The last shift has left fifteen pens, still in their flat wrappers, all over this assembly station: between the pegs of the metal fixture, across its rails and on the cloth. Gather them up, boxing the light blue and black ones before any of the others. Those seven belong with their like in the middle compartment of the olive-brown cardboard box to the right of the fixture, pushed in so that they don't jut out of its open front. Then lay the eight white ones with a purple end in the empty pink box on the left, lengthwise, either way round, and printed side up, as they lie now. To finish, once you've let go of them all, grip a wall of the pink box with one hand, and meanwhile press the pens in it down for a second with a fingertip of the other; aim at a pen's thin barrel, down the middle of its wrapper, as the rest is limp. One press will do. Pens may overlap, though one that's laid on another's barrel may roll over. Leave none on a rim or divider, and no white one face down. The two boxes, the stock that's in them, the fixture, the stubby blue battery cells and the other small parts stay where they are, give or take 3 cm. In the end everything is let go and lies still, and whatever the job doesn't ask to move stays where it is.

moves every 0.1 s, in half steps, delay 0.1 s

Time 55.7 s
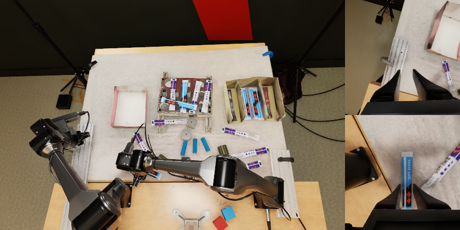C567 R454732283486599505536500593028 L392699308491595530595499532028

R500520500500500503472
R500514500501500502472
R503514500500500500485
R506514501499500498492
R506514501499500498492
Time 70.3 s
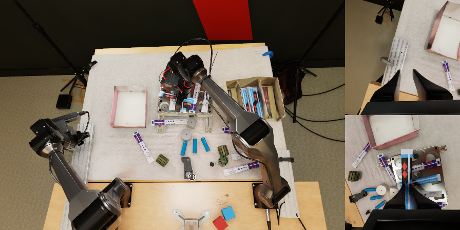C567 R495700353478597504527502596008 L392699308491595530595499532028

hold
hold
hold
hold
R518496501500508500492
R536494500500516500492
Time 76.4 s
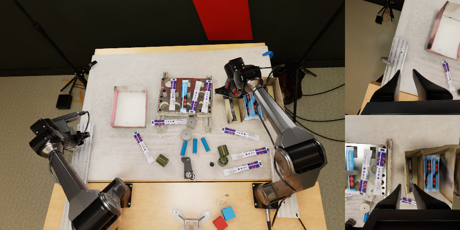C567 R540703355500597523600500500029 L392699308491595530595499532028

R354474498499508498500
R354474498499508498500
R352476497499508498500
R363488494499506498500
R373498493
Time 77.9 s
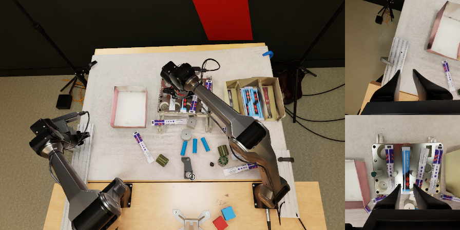C567 R499703355503597522600498493029 L392699308491595530595499532028

R499494498
R497496500
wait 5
R501516502
R501530502
R501558504503500500500
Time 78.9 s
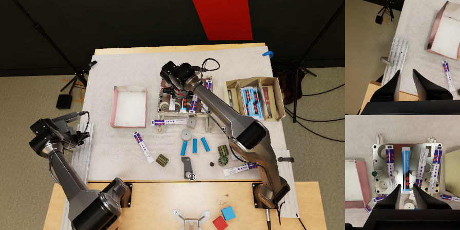C567 R499704355503598522600498494029 L392699308491595530595499532028

R502576509
R500572510
R499558511
R500540510
R501530507
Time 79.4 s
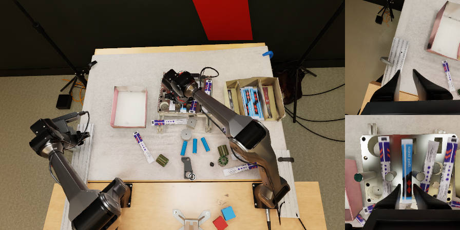C567 R499716356503597523600499493029 L392699308491595530595499532028

R502522506502500499471
R502514503502500499471
R504512502502500499484
R504512502500502500492
R505512503500502500492
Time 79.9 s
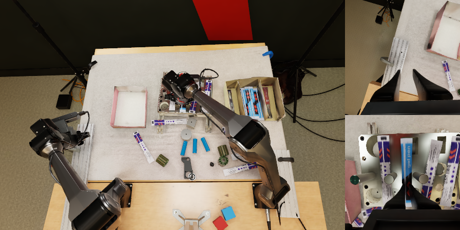C567 R499717356503597524600499493009 L392699308491595530595499532028

R505512503500500500492
R504500502
R503490500
R503454500
R501418502
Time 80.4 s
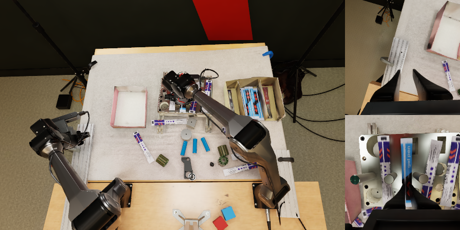C567 R499714356503597524600499493009 L392699308491595530595499532028

R501404502
R503404500
R505438496
R505466496
R505486496
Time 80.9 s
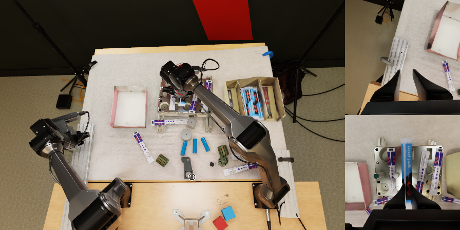C567 R498702357502597525600499493009 L392699308491595530595499532028

R503490498
R502490499
R502490499
R500492500
R500494500
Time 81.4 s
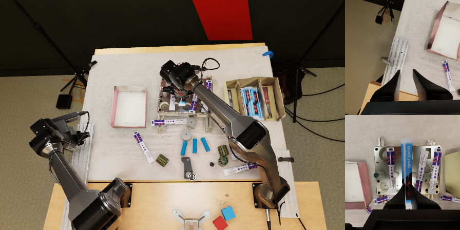C567 R499701356503597524600499493009 L392699308491595530595499532028

hold
hold
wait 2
R522492498 L518500506
R542482495 L533500512500504500500
R587482490499498498492 L572500527503508500500
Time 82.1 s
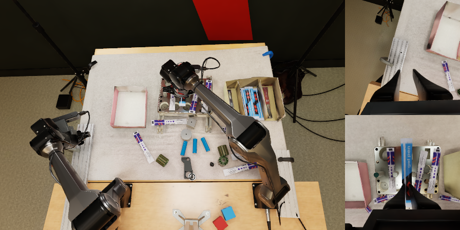C567 R503700355504597523600497494009 L395699310492595531595498530028

R617482490501496502492 L603500536501510502500
R637494489501494504492 L626500543501510502500
R641504491501494504492 L631500547502510503500
R638512488501492504492 L632500548504510502500
R638516485501492504492 L634500550504510502500
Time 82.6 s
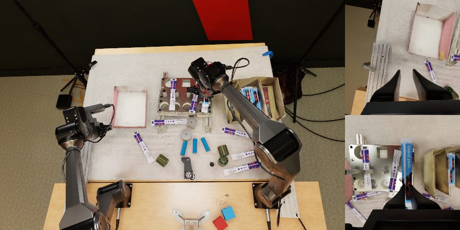C567 R529699353504598522600497497009 L418699319494595532598499520028

R638516485504492505492 L632500551504508502500
R638516485504492505492 L632498554504508502500
R637514486504492505492 L631496557507508502500
R637514486504492505492 L633494558507510502500
R631526486502492503492 L634496557507510502500
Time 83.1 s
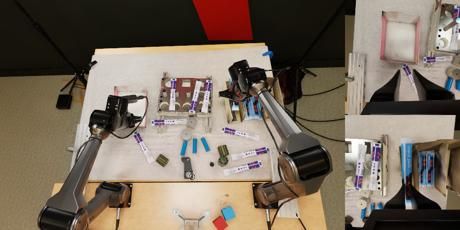C567 R562703349501598521600499501009 L449700330497594533600500509028

R625536488502492503492 L634496557507510502500
R588564499502492503492 L634496557506510501500
R553586509504494505492 L635496559506512501500
R520596520504496505492 L635496559506512501500
R502600522 L636496556506512501500
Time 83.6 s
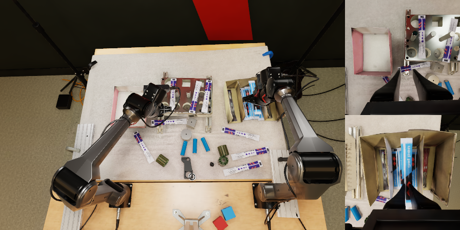C567 R577715349500598521600499504009 L475700341500594535600500499028

R498574517 L636496553506512501500
R496550511 L635498552506512501500
R497524505 L632500551504512502500
R497512502 L631502550504512502500
R497508500 L627508548502512503500
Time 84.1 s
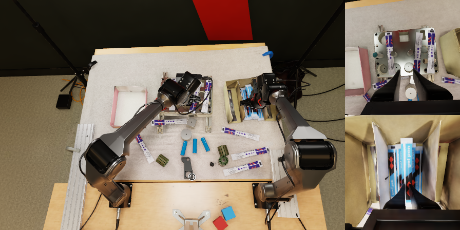C567 R577724352500598522600499505009 L506701354505592538599499488028

R498508497 L624512545502512503500
R498508497 L597512533502508503500
R496508498 L570510524502506503500
R499506498 L534504511
R499504498 L512498506
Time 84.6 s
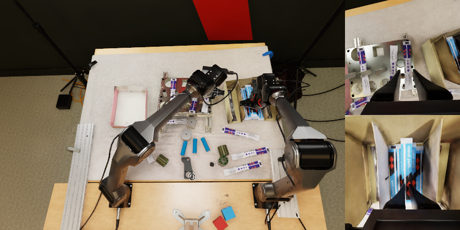C567 R577725351499598522600500505009 L523705361507592538598500482028

L500494500
L499492498
L499494498
L499494498
L499496498
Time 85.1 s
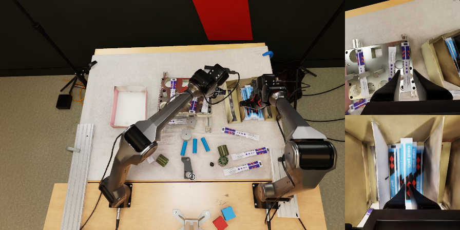C567 R577725351498598522600501505009 L523705361506592538598501482028

L500496497
L502496499
hold
hold
hold
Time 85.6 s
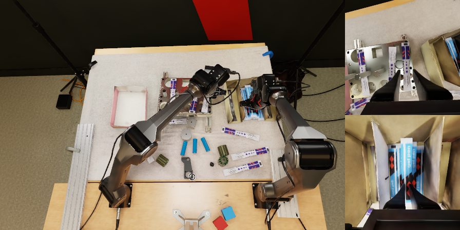C567 R577725351498598522600501505009 L523704361506592538598501482028

hold
R500500500500500500514 L501514504503500500500
R501500502500500500508 L505530509
R500500500500500500505 L507554515506500498500
L509572518506502498500
L508574517
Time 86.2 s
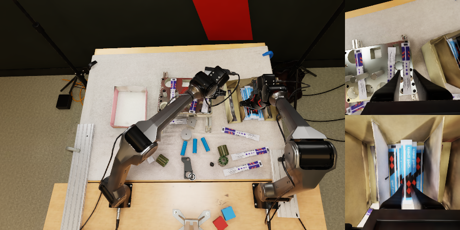C567 R577725351498598522600501505016 L524712362506591541598501483028

L504566515
R500482497 L501548512
R501466494 L499534508
R501438489 L498522507
R503412485 L495522504
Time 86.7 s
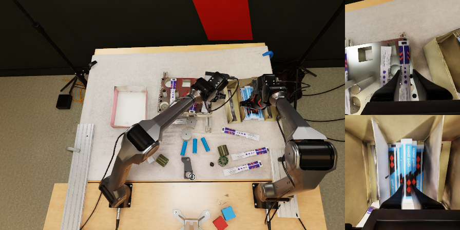C567 R577723350498598521600501505016 L526717364508590542598500482028

R504400482 L494522502
R520412464503512500500 L493522501500500503472
R533430448503522500500 L493522501500500503472
R538450447502524499500 L493522501498500504485
R543470438500528500506 L492520496497502505493
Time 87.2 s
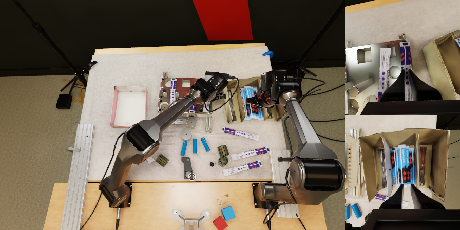C567 R580707344499597524600501497016 L526717364509590544598499482008

R550482430499532498506 L492520496497502505493
R554486429500536497500 L493518498497500505493
R558486429500538497500 L493518498
R560484427500538497500 L495516497
R558486429500536497500 L495516497
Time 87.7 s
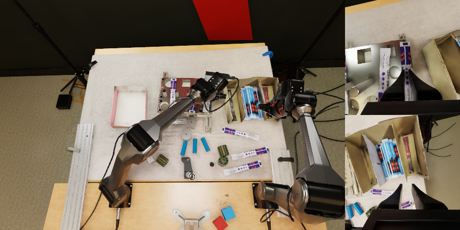C567 R592704330505597525596502473022 L526717364509590544598499481008

R557486427500536497507 L495506497
R557486424500538497507 L495496497
R554486427500536497500 L496490498
R556486425499536496500 L496466498
R556488425499538496500 L496442498
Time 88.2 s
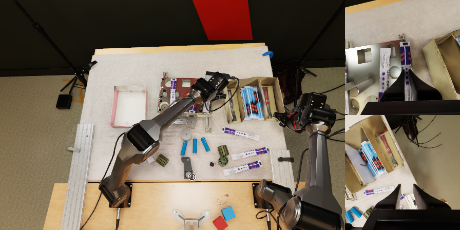C567 R602702318511596525588502453028 L526717364507590543598501481008

R554488427499536496500 L498426497
R554488427500536497500 L502412499
R556488425500536497500 L508398507505500491493
R553488428500536497500 L512390509509500488493
R550488428499534498500 L512406509510500487493
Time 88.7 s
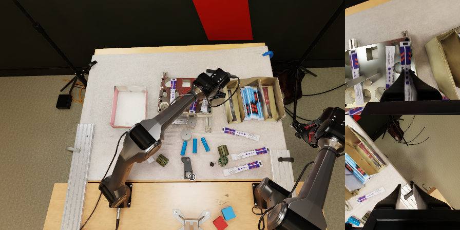C567 R614700304519596522573501431028 L524711363502592539598506481008

R549488426499534498500 L513426507509500488493
R545490428499532498500 L512440506509500488493
R542488434500530497500 L513440507509500488493
R538490442502526499500 L513440507510500487493
R532490450500522500500 L513440507510500487493
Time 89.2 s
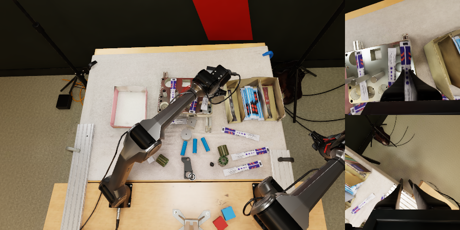C567 R625698290526595516553500415028 L524708363502592539598506481008

R526490459500518500500 L512446506509500488493
R521488468500514500500 L511456504507500489493
R514488482502508499500 L507472502504500492493
R512490486502506499500 L503490500
R512492486500506500500
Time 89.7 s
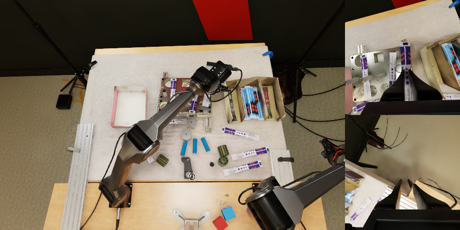C567 R628697284527595514546501411028 L525701364506590543598502481008

R513492484500508500500 L502504499
R513490487499508498500 L502504499
R513490487499506498500 L500504500
R513490487500506500500 L499504498
R513492490
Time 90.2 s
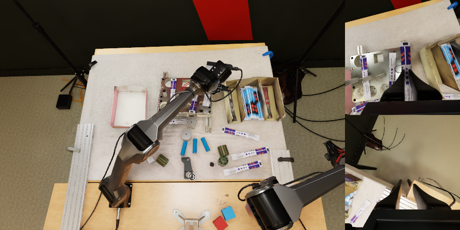C567 R631697281528595513541500409028 L525701364507590543598502481008

R508494494 L499504498
R503494498
R503494500
R501494502
R501494502
R501494502
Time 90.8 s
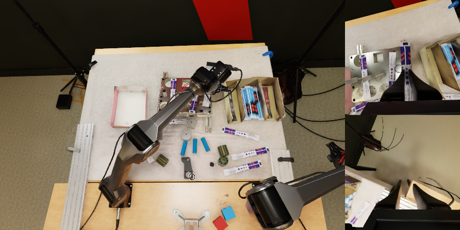C567 R632696281528595513540500408028 L525702364506590542598502481008

hold
hold
hold
hold
L482494499
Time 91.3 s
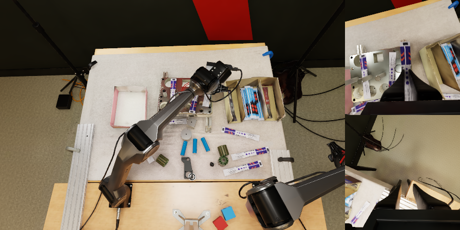C567 R632696281528595513540500408028 L525701364506590542598502481008

L465488497498498501493
L422480495498496501493
L388474494498494501493
L364482492500492500493
L357492493500492500493
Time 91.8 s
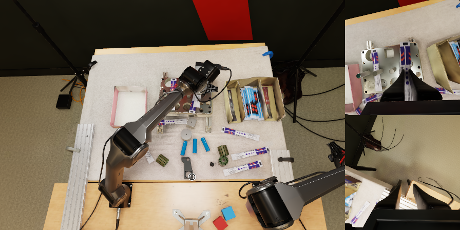C567 R632696281528595513540500408028 L509698362504591541599501486008

L357500490500494500493
L359506489498496501493
L359508489498496501493
L359508489500496500493
L360520488500496500493
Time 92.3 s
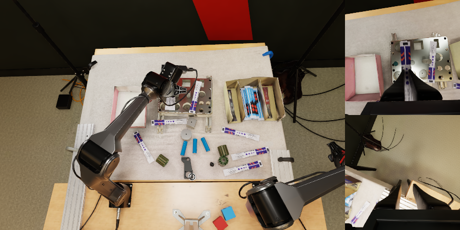C567 R632696281528595513540500408028 L475698359502592540600500493008

L363532488500496500493
L367546490498496501493
L370556490498496501493
L373560491498496501493
L376560491
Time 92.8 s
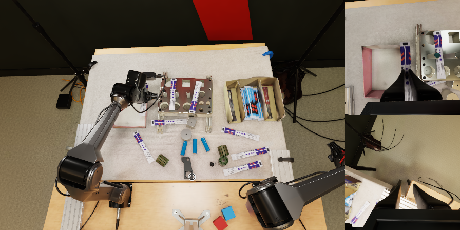C567 R632696281528595513540500408028 L447708355500592539600500499008

L403548493500498500493
L427536494
L463518498
L486508501
hold
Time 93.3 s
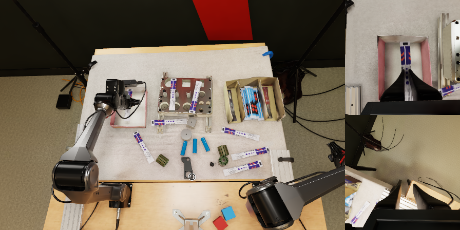C567 R632696281528595513540500408028 L435713354500592539600499502008

hold
hold
hold
L501516502
L501528504
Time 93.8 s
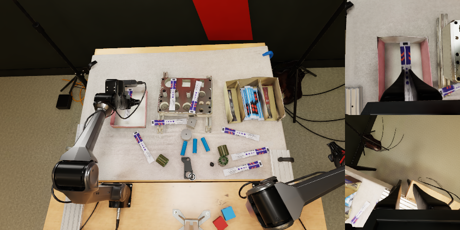C567 R632696281528595513540500408028 L435713354501592540600499500008

L501558507
L502584509
L502592509
L501586507498498501493
L501558507
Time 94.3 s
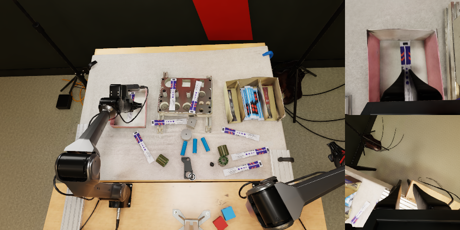C567 R632696281528595513540500408028 L435727356501592540600499500008

L500538503
L500520503
L498514501
L499512498
L499510498
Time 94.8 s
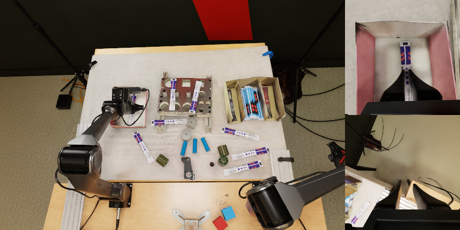C567 R632696281528595513540500408028 L435730356501591541600499500008

L498510497
L498510497
L499508498
L499506498
hold
hold
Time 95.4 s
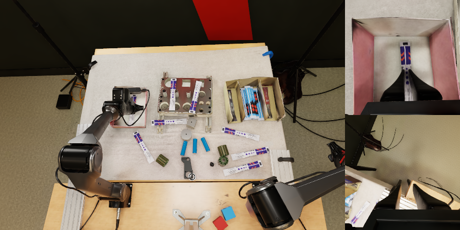C567 R632696281528595513540500408028 L435731356501592540600499500008

hold
hold
L500500500500500500514
L500500500500500500509
L500500500500500500506
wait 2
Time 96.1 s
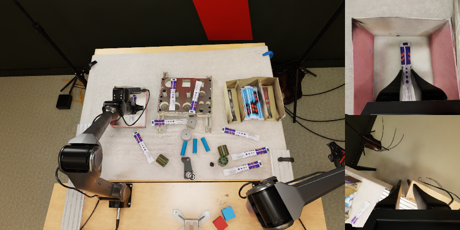C567 R632696281528595513540500408028 L435731356501592540600499501017

hold
L500484500
L500468500
L503426500
L507386502
L538380503500502500500
L570396498497506500500
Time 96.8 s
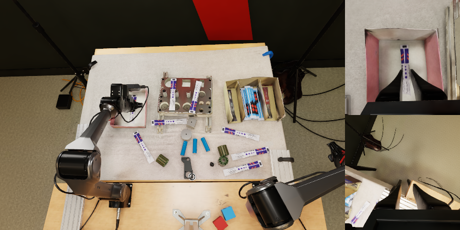C567 R632696281528595513540500408028 L437719356500592539600499500017

L608428491493510501507
L628452488490512500507
L638464488490512500509
L641474488488512501505
L640476487488510501500
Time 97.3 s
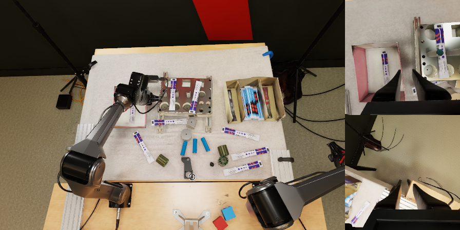C567 R632696281528595513540500408028 L466708355504594533600500490028

L640476487488510501500
L639476489488510501500
L639476489490512503500
L638476488490512503500
L635476488490512503500
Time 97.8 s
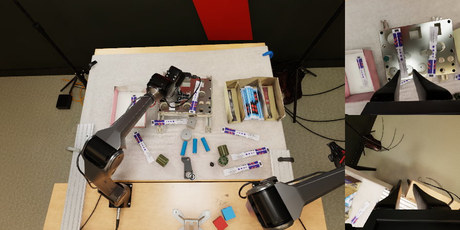C567 R632696281528595513540500408028 L493705354505596527598500482028

L608478489491508505500
L579482491492506503500
L538488493495502504500
L510492497
L499492498
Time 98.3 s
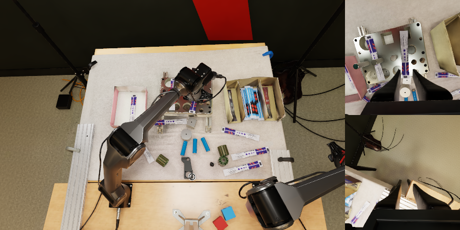C567 R632696281528595513540500408028 L510703353504597523597501477028

L496492501
L496492501
L497492500
L497494500
L498494501
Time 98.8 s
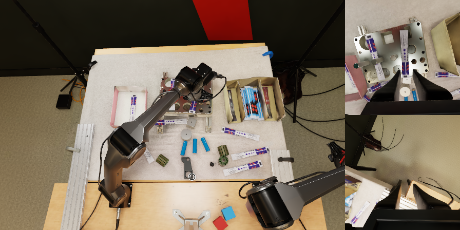C567 R632696281528595513540500408028 L510703353504597523597502477028

L498496501
hold
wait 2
L498514501
L500530503
L502558506
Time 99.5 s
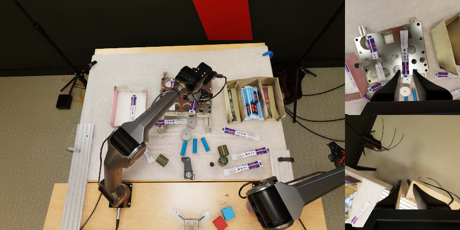C567 R632696281528595513540500408028 L509704353503597522597502477028

L503578510
L502564509
L503560508
L501552507
L501542507
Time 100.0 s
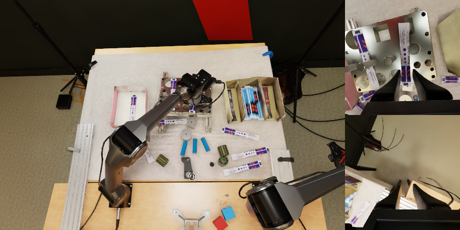C567 R632696281528595513540500408028 L510715353504597522597502477028

L499534506
L500522503499502498472
L500516503499502498472
L498516501498502501486
L497516500498500501493
